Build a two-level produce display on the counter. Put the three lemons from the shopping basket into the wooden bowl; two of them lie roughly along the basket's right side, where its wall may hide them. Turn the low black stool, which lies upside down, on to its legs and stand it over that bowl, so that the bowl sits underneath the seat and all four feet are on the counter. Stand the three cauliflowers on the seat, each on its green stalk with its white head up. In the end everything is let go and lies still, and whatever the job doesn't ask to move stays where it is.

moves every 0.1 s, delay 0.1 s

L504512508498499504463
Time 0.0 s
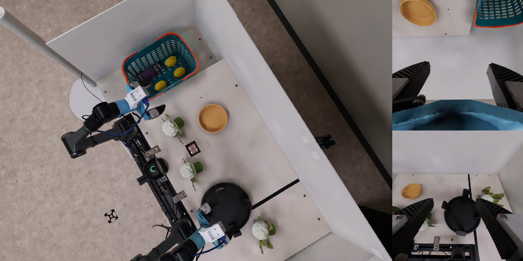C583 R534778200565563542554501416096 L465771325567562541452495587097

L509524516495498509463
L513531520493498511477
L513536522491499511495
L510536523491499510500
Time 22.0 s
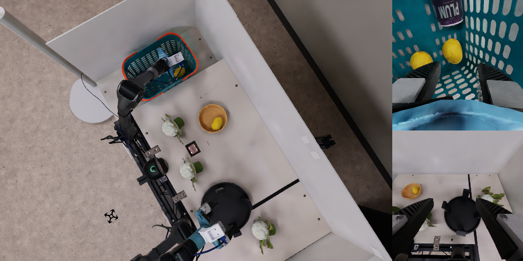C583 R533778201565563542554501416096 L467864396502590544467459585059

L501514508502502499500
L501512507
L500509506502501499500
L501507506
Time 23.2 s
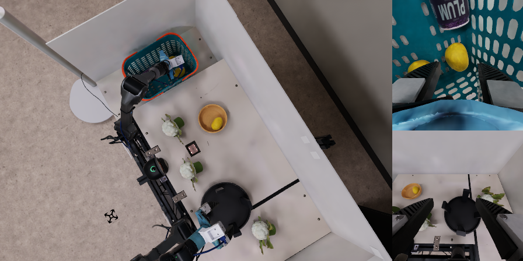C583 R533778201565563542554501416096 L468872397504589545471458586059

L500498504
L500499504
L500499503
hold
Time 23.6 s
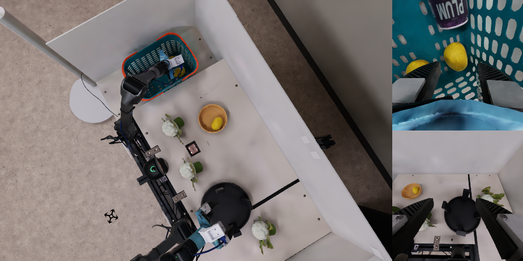C583 R533778201565563542554501416096 L468872398505589546470458586059

hold
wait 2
L501510503500501501500
L502519506500502500500
L503520507
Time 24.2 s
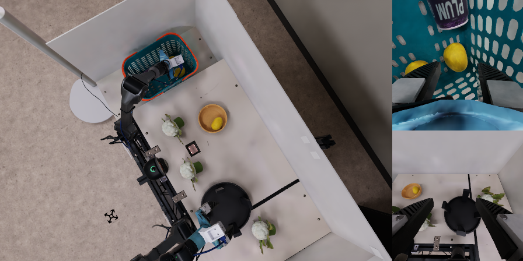C583 R533778201565563542554501416096 L468875399505589545471458586059

L503517508
L503512509
L503510509
L503508508
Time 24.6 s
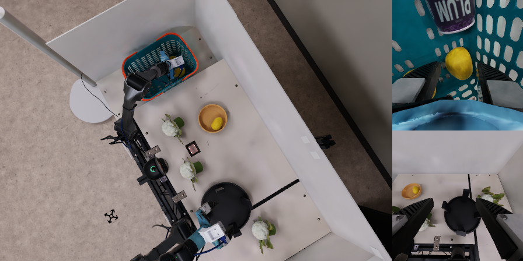C583 R533778201565563542554501416096 L468881400505589545472458586059

L502505506
L502504505
L502504505
L502506506500501500500
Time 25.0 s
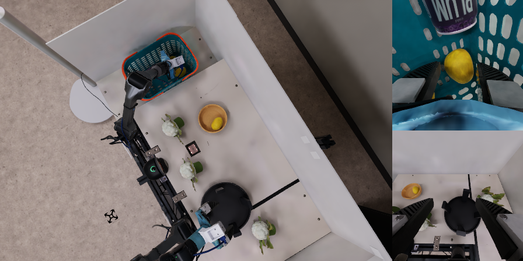C583 R533778201565563542554501416096 L468884402506589545472458586059

L502506506
L502503505500501500493
L502501503500499499493
L501499502500499499486
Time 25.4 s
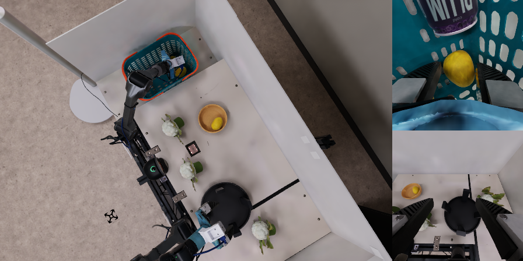C583 R533778201565563542554501416096 L469886403506589545473458587054

L501499502500499499486
L501499501500499500486
L501499501500500500486
L501499501500500500486
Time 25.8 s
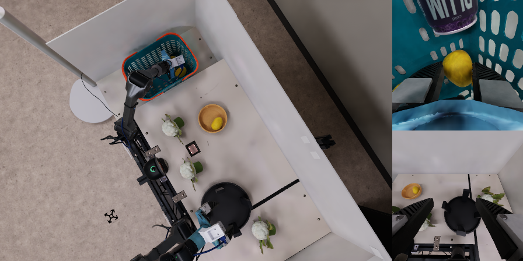C583 R533778201565563542554501416096 L469885403506589545473458587043

L500499501500500500493
L500499500500500500493
L499500500500500500493
hold
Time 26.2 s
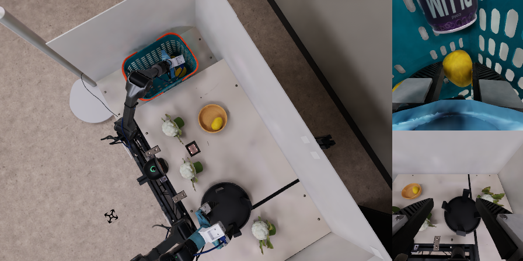C583 R533778201565563542554501416096 L469885403506589545473458587043

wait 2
L499487495
L498474489501500500490
L498456487502500501490
L499444487504500501490
L504437492505501501490
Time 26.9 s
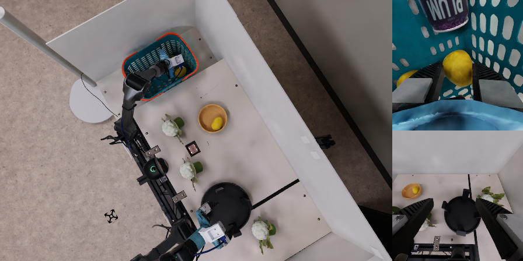C583 R533778201565563542554501416096 L468874401506588547472456585043

L507435497506502500490
L510435499507503500490
L514434500507504500490
L522434495507506499490
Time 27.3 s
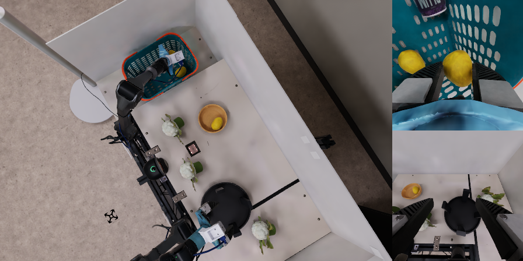C583 R533778201565563542554501416096 L470853401507584554474450582043

L527436490507507499490
L535445481505509498490
L541452474504511498490
L541466470502511498490
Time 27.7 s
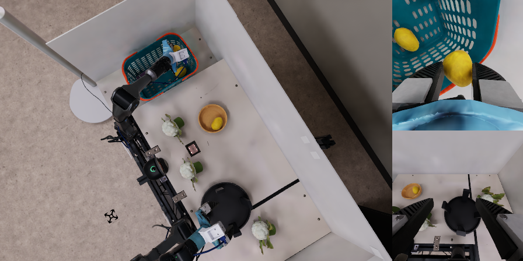C583 R533778201565563542554501416096 L481834397513580558481445581043

L539477469501510499490
L536483471501509499490
L534488470500508499490
L534489469500508499490
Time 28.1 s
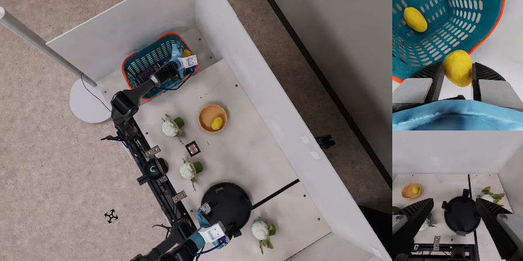C583 R533778201565563542554501416096 L493829387520580557490444582043

L534490468500507498490
L533492467500508498490
L532493466500507498490
L531494466500508499490
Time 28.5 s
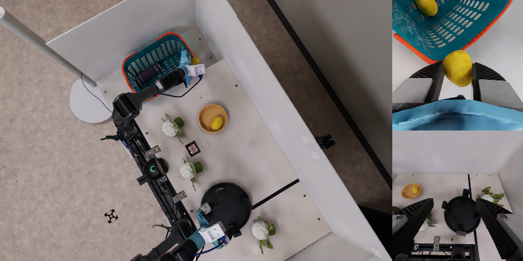C583 R533778201565563542554501416096 L504828377526580554497445584043

L530495465500508499490
L528496465500508499490
L528497464500508500490
L526498464500508500490
